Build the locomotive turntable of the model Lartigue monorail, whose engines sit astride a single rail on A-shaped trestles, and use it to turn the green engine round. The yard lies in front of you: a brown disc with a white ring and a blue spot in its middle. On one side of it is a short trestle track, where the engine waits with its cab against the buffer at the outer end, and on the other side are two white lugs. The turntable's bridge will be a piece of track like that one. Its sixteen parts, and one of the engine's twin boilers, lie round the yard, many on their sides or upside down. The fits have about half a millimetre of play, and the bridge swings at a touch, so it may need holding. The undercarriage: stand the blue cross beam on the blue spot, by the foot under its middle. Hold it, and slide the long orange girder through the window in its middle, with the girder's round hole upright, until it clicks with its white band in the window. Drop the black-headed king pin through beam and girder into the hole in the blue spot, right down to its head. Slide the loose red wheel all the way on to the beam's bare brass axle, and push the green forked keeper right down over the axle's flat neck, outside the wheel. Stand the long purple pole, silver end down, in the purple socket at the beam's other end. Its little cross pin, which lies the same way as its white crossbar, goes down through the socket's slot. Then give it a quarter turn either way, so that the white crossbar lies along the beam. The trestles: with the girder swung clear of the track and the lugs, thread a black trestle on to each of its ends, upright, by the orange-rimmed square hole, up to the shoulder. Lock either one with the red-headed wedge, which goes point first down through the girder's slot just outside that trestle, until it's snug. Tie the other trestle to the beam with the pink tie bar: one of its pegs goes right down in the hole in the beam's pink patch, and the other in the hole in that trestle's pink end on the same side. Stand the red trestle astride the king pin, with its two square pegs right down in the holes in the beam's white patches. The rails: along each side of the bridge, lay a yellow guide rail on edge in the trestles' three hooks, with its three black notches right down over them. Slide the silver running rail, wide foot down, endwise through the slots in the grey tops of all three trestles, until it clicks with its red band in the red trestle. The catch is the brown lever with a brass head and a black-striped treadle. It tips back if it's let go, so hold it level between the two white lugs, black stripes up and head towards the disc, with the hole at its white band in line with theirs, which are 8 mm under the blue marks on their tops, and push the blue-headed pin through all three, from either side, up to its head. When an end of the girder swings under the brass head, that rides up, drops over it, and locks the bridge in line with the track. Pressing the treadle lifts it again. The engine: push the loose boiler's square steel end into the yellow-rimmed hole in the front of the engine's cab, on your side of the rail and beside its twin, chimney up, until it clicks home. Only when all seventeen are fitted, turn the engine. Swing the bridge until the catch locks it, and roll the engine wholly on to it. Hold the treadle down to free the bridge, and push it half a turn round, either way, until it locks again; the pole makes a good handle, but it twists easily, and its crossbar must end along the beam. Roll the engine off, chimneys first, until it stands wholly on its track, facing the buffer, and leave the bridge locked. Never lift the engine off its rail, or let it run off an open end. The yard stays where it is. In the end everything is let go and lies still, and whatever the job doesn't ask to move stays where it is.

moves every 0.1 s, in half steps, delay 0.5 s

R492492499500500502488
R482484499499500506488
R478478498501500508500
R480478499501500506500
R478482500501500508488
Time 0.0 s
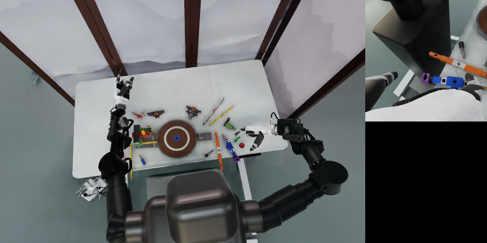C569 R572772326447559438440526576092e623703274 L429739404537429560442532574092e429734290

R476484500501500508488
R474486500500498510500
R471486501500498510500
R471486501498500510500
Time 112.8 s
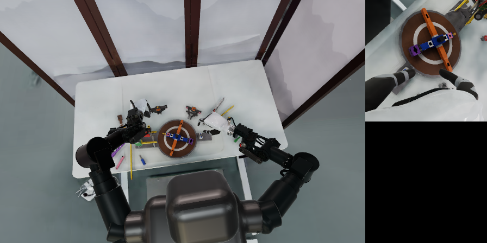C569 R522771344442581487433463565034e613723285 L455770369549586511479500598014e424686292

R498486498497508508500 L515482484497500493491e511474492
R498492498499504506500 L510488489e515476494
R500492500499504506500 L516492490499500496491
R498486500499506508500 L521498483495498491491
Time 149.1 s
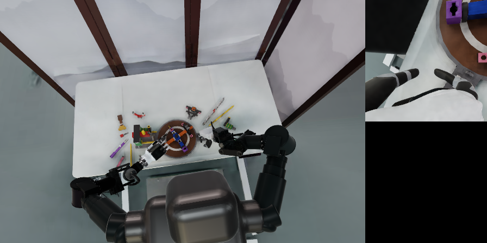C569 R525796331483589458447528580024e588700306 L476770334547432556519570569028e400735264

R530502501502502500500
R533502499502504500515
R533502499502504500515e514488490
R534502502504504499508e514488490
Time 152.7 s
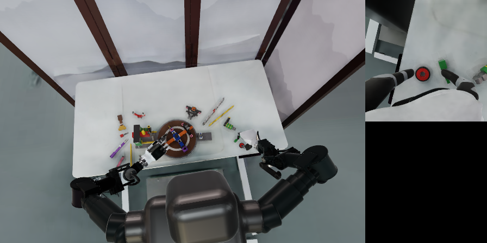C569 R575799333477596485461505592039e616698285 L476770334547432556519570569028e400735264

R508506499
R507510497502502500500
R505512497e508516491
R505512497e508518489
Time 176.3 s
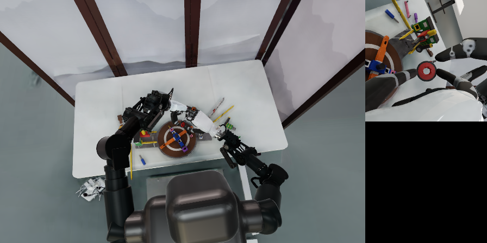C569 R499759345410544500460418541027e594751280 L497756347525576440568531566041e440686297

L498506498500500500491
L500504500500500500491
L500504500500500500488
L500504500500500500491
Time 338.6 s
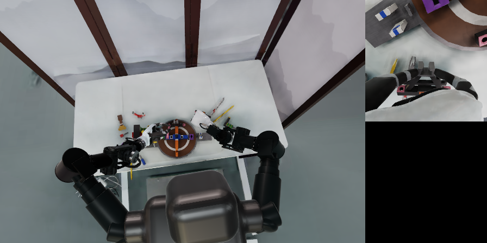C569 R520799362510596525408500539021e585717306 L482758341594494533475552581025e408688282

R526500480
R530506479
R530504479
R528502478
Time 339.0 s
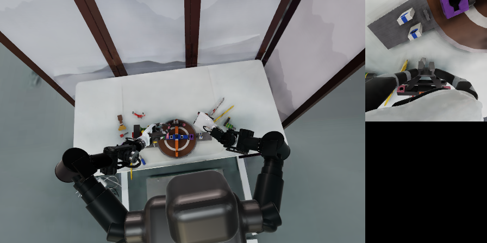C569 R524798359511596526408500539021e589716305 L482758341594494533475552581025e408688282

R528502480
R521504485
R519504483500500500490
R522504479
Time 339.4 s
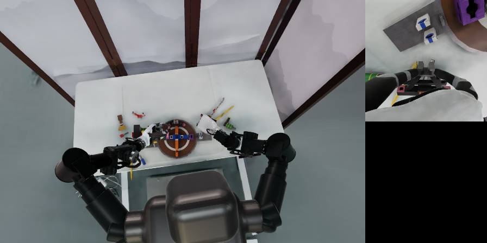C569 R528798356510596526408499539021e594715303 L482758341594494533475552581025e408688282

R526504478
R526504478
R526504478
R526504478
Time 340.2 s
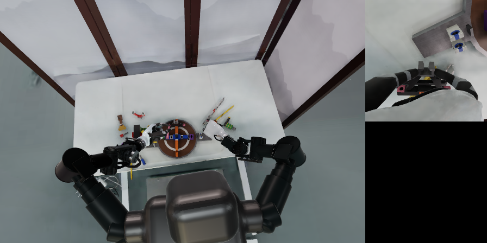C569 R536797348510596527408499538021e601713299 L482758341594494533475552581025e408688282

R526508476
R526506478
R526506478
R526506478
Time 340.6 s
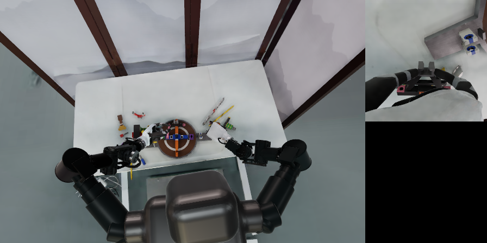C569 R540797345510596527408499538021e606713295 L482758341594494533475552581025e408688282

R526506478
R519506483
R517510484e515508484
R515512484e513510484
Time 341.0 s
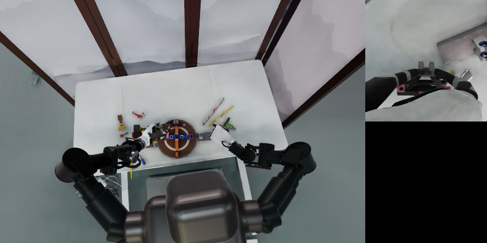C569 R544798341510596527407499538021e609712293 L482758341594494533475552581025e408688282

R517518481
R515514484
R514512486
R514512488
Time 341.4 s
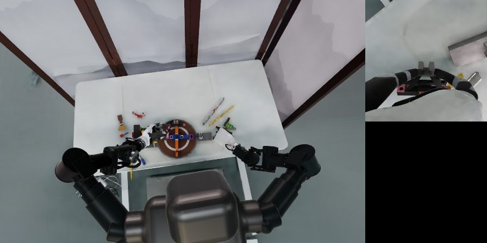C569 R548798338510596528408499538021e612712290 L482758341594494533475552581025e408688282

R512512490
R512510490
R512508490
R507508493
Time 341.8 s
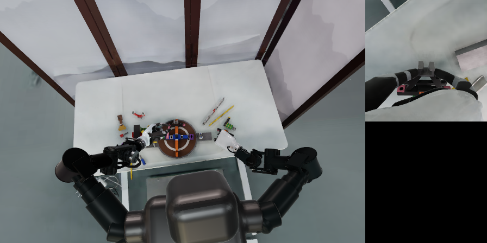C569 R550800335510596527408499538021e613713288 L482758341594494533475552581025e408688282

R505508495
R503510496
R501512496
R499512496
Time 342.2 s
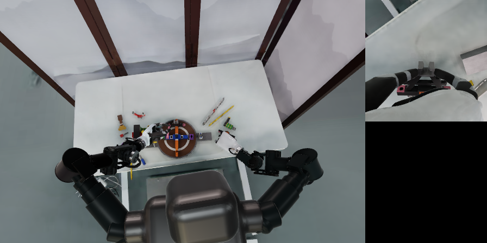C569 R552802334510596527408499538021e614714287 L482758341594494533475552581025e408688282

R501512496
R501512496
R501512494
R499512494
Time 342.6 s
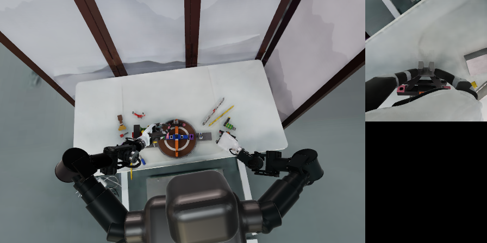C569 R553803334510596527408499538021e614714287 L482758341594494533475552581025e408688282

R501514496
R501514496
R501512496
R499508496
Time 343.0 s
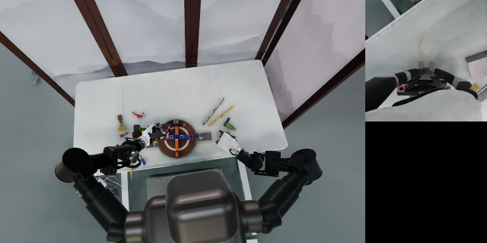C569 R553804334510596527408499538021e614715287 L482758341594494533475552581025e408688282

R499506496
R499504496
R501504496
R501504496
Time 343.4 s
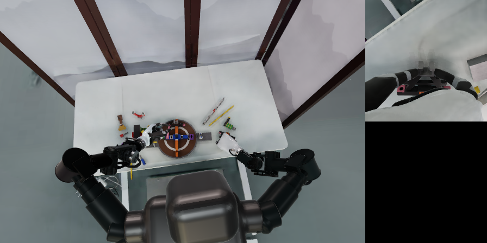C569 R553806334510596527408499538021e613716287 L482758341594494533475552581026e408688282

R501502496
hold
hold
R500504498
R498508498
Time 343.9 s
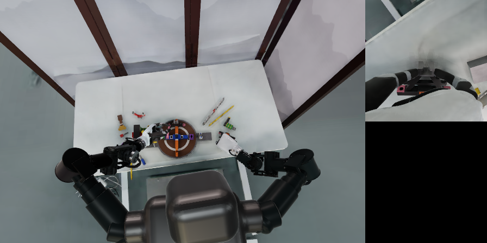C569 R553807333510596527408499538021e613717287 L482758341594494533475552581026e408688282

R500510500500498500490
R500510500
R500508498
R498508498
R500504500500498502514
R500502500500498502510
R502502500500500500506
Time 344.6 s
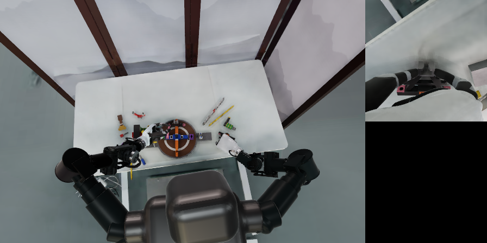C569 R553808333510596527407499538021e613718287 L482758341594494533475552581026e408688282

hold
hold
hold
R503498496500500498516
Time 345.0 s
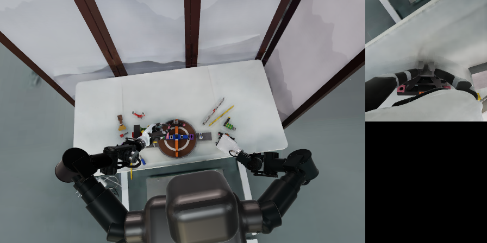C569 R553809333509596527407498537022e612719288 L482758341594494533475552581026e408688282

R501498494500500498516
R501486496500500500509
R502476498
R504468503498504502500
R501468504497506504500
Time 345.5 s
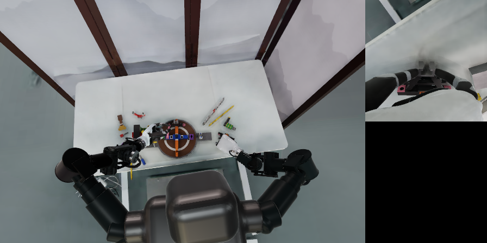C569 R553809333509596527407498537026e613719287 L482758341594494533475552581026e408688282

R501470506497504504500
R502476502490512509500
R501474504484522514500
R500472502479524515500
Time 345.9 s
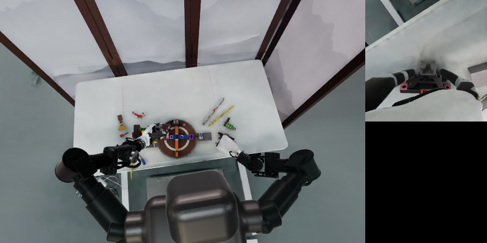C569 R553807331509596526407499537035e614717287 L482758341594494533475552581026e408688282

R499466504481524515500
R501476506490514509500
R501478504490512509500
R500472502484518514500e513488484
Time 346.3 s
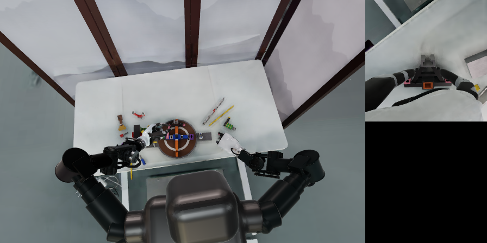C569 R553802331506598519411497545035e615713285 L482758341594494533475552581026e408688282

R499474504488514510500
R505480497487514508500
R503474496482518511500
R501474504488514510500
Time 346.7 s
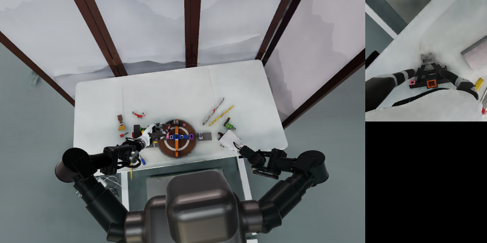C569 R553798331499600506418495558035e617710284 L482758341594494533475552581026e408688282

R501472504488514510500
R500470502484518514500
R499472504488514510500
R500474502488514510500
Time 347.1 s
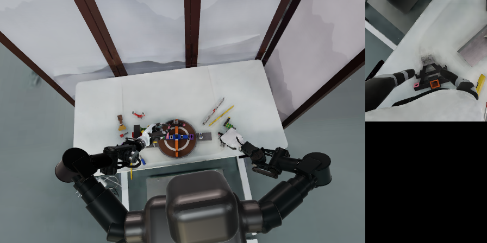C569 R553793331491599495426496568035e619708282 L482758341594494533475552581026e408688282

R498470502484518514500
R502474502489512508500
R502474502486512510500
R498470502481518515500
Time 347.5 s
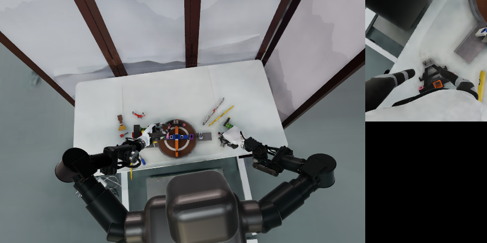C569 R553788331481597486435499576035e620705280 L482758341594494533475552581026e408688282

R501476506489514508500
R503476505489514508500
R501470504482520513500
R503478507489514508500
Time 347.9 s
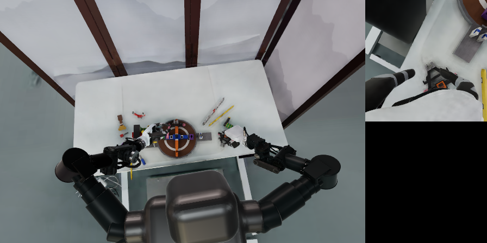C569 R553784331472593477444503583035e621703278 L482758341594494533475552581026e408688282

R503480507488512510500
R502476502479518515500
R503470505479522515500
R503470505479522515500
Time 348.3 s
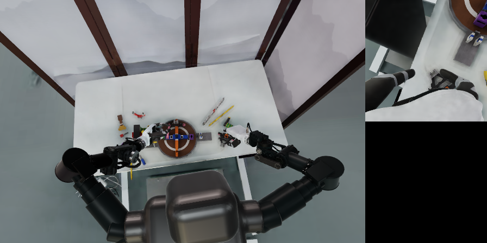C569 R552779330460587470454510588035e622701277 L482758341594494533475552581026e408688282

R503474505477522515500
R503476505477522515500
R501476504479522517500
R503476505479522517500
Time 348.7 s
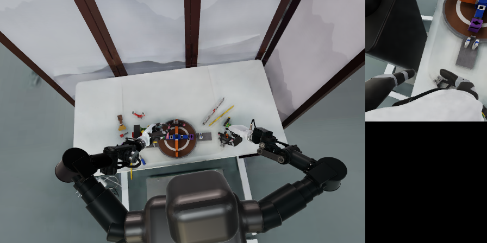C569 R552775330448578464463518591035e622700276 L482758341594494533475552581026e408688282

R504480503477522517500
R501480504477522517500
R502482502477520515500
R502482502477520515500
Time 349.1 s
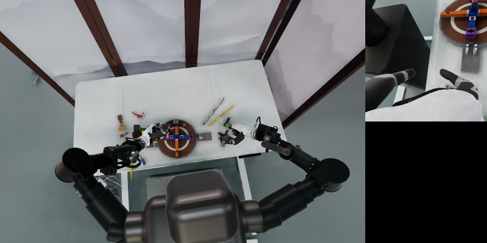C569 R552770330434563461475531592035e622698275 L482758341594494533475552581026e408688282

R502484502477520517500
R504486503477520517500
R504490501475522516500
R504492501475522516500
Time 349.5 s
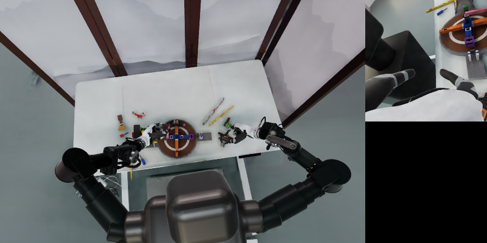C569 R552766330420547462485545588035e623698274 L482758341594494533475552581026e408688282

R504496499475520516500
R502498498475520516500
R502498498475520516500e497490504
R502498498475520516500e497488504
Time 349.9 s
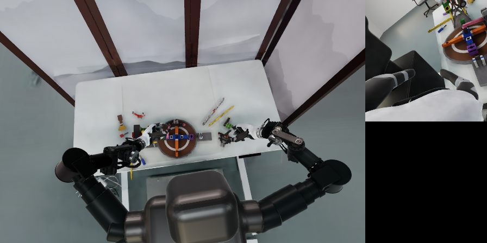C569 R552763330410530468491559580035e623698274 L482758341594494533475552581026e408688282

R496484510481518517500
R500494502479520517500
R500502498477520519500
R503504496475520518500
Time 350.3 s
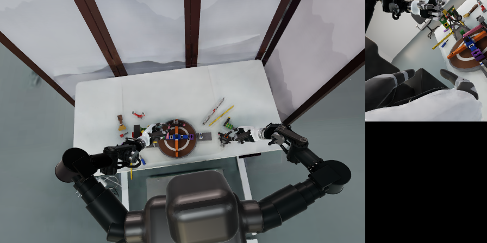C569 R552763329403513479495573568035e623698274 L482758341594494533475552581026e408688282

R503506496473520516500
R501508496473518516500e497496508
R500510498475518518500e494496509
R495496507481518519500
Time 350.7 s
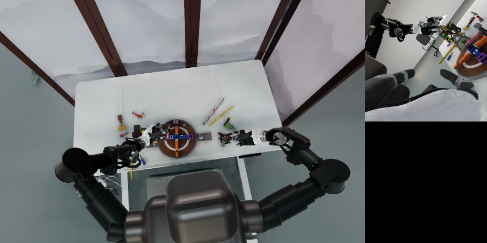C569 R552761330400497493493583556035e623698274 L482758341594494533475552581026e408688282

R496502501479520517500
R499510496475520518500
R499512494475518518500
R499516494475518518500
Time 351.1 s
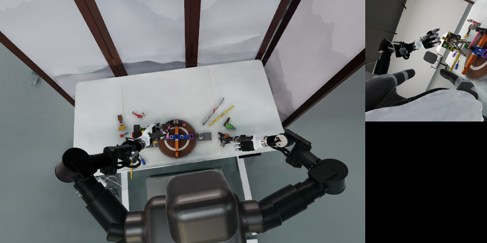C569 R552763329402484510489592538035e623698274 L482758341594494533475552581026e408688282

R499516496475518518500
R499516494475518518500
R499516496474520520500e494508509
R499518494474520520500e494510511
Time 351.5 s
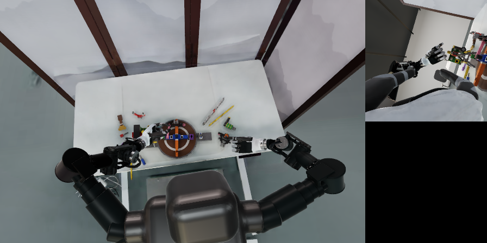C569 R552763330408474528481595526035e623700275 L482758341594494533475552581026e408688282

R492510499478516521500
R495516495476516520500
R497522493477518519500
R497522493477520519500
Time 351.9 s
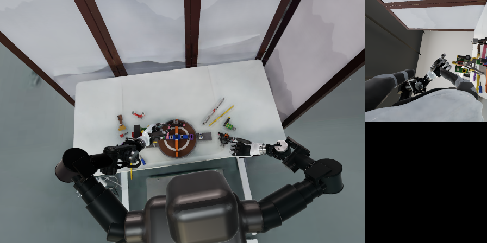C569 R552767329417469546470595511036e623703275 L482758341594494533475552581026e408688282

R497524493474520520500
R495524493476518522500
R495522493478518521500
R497522495479516517500
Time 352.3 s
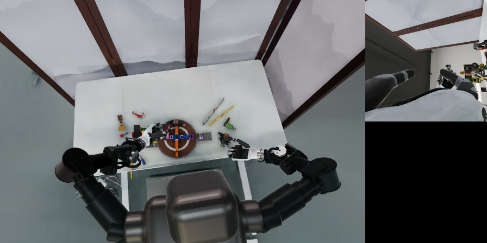C569 R552769329430466563457590501036e622706277 L482758341594494533475552581026e408688282

R497514495486510514500
R497514495488510512500
R498514498488512512500
R497514495488510512500
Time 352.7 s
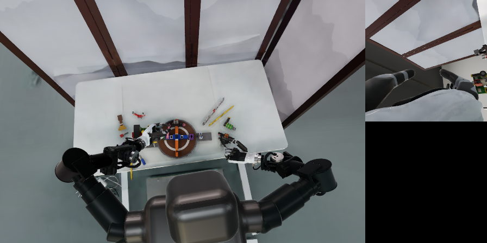C569 R552774329445469578444583494036e622711277 L482758341594494533475552581026e408688282

R496510497490508509500
R501516494489508508500
R498512498490508509500
R501518492489508506500
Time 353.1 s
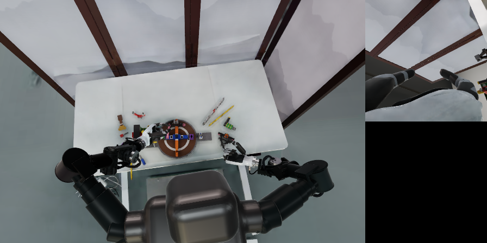C569 R552777329456473586436576491036e621715276 L482758341594494533475552581026e408688282

R499512496491506507500
R496508499493506507500
R499512496491506507500
R498508498493506507500
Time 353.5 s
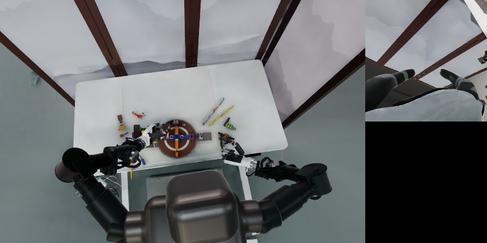C569 R552779329464476590430570490036e621718274 L482758341594494533475552581026e408688282

R500510498493506507500
R500510498493506507500
R501514494493506507500
R498510498493506507500
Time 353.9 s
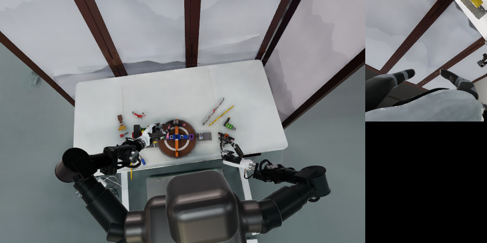C569 R552781328469480593426567490036e622721272 L482758341594494533475552581026e408688282

R499514494491506507500
R498508498493506507500
R498504498495504503500
hold
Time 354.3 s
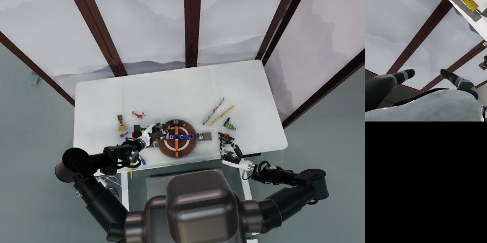C569 R552782329474483595423563490036e622724270 L482758341594494533475552581026e408688282

hold
hold
hold
R500512500492510511500
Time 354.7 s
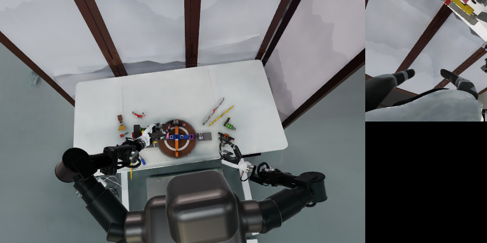C569 R552784328479486597420559491036e622726268 L482758341594494533475552581026e408688282

R500524500483518519500
R496538489476520522500
R495536491478520521500
R495522493488512512500
R497520493488512514500
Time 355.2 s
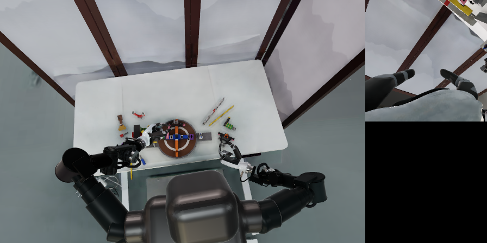C569 R552784329481487597419558492036e621727267 L482758341594494533475552581026e408688282

R500524498483520519500e487536466
R495526491486512514500
R496528489486512514500
R498526498485518518500
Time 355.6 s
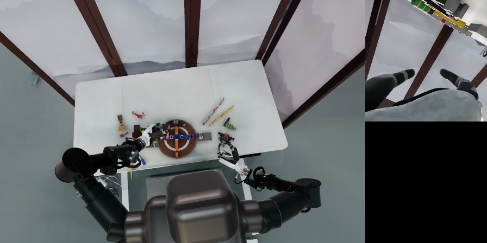C569 R552790328496499600411545497036e620734263 L482758341594494533475552581026e408688282

R495518495490512513500e485530467
R496518497490512513500e484530461
R500532490483516516500
R495524491488514514500
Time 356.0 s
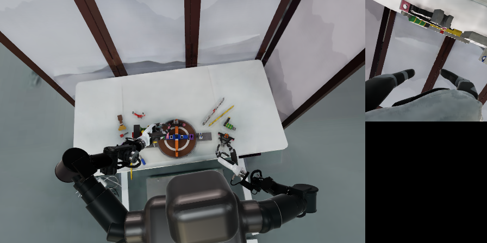C569 R552794328506508599406535503036e618740258 L482758341594494533475552581026e408688282

R496518497490514515500
R498518500490516515500e476528460
R496516497490514515500e473530453
R494522485488508510500
